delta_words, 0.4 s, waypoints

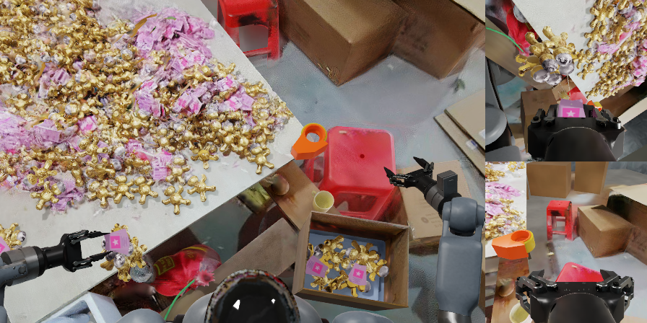R 486 1200 489, -26 60 76, 94 0 33, 103. L -370 1041 200, 62 69 36, -10 -39 92, 47. Camera 1595, -1 92 38, 100 2 0

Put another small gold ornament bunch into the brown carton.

L right 155 up 4 away 21 tipnear 2 cw 16 tipright 6 close 45
